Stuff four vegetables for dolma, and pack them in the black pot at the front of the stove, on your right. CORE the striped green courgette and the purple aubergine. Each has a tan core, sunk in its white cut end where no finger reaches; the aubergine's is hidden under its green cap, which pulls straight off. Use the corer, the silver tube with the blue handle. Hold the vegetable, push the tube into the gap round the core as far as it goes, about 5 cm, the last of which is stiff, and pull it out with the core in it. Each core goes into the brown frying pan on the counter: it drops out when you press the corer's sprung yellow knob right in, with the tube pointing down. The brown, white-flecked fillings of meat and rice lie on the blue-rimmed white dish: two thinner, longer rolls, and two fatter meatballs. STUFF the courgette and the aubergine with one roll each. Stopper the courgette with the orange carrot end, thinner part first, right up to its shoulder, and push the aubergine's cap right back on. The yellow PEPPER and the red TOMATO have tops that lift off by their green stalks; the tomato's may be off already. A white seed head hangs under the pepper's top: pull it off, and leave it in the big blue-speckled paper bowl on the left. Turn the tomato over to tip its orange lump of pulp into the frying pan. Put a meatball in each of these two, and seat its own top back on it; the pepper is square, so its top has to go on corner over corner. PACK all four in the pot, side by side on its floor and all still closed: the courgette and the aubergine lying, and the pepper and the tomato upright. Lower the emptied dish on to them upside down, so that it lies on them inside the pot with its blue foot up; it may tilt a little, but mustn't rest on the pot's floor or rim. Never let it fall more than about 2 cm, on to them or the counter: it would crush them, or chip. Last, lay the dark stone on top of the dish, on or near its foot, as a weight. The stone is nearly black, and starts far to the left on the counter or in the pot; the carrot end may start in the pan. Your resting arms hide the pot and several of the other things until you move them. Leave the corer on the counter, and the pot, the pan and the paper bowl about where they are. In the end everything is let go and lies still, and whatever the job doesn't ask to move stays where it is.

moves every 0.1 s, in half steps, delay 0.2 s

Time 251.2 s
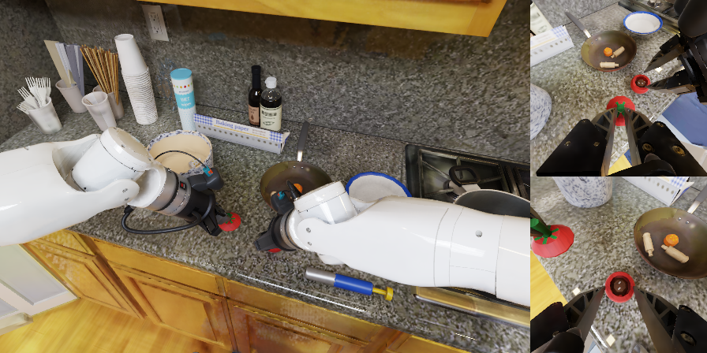C546 R504655350476584549589500545042e578561267 L477644351548583529552500415009e384568278

R538522469520478518515e587564432 L539522481
R534524470518480519500 L535520484
R524518480511490512500 L524512489
R521514485508492510500 L520508489
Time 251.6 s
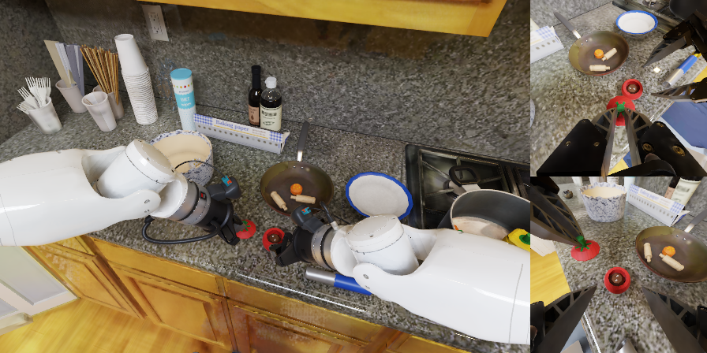C546 R509654346458571557580501559069e593568255 L485647349548583528551500414009e389563282

R515510484512488510500 L521508491
R523516485510490508500 L520508489
R512508491503494505500 L511504494
R513506495503496505500 L509502494
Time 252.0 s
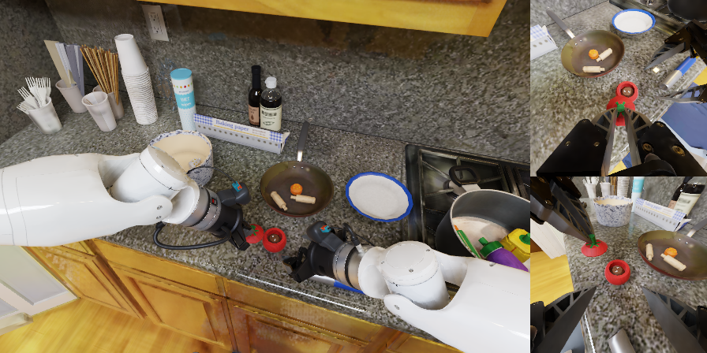C546 R513657342446561558574501567069e600574247 L490649347548583528551500414009e392562285

R512504497508494507500 L511504495500500498492
R517512494505496505500 L513504493
R515508495505496505500 L511504494
R513506495505496505500 L511504494
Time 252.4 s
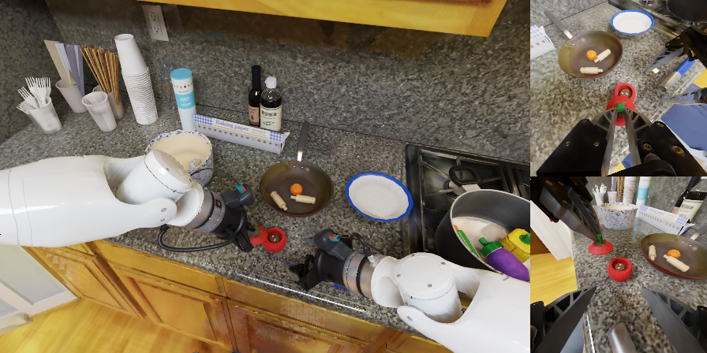C546 R514658340442557558571501570069e602577244 L491650347548583528551499414009e393562285

R516508497505496503500 L511504494
R512504499 L507502494
R509502502 L505500497
R502500502 L503500497
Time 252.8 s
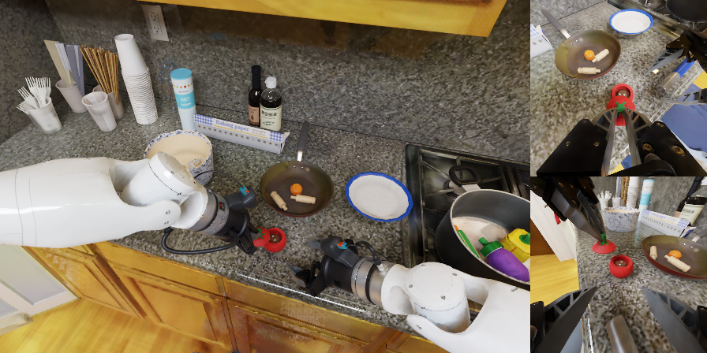C546 R516659339438553558569500573069e604579241 L493651346549583528551499414009e394562286

hold
R503500503
R503498503
R503498503
R503498503
R503498503
R503498503
R502498502
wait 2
L510504506
L521506512
L529506520
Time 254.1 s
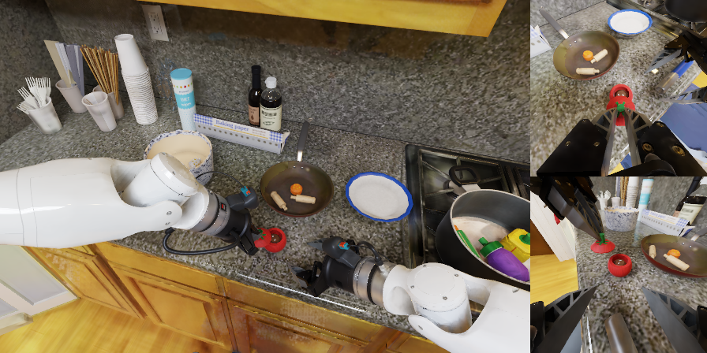C546 R516659339438554558569500573069e604579241 L494651346549583528551499414009e395562287

L529506522502500500492
L518504515
L513508512
L513510514
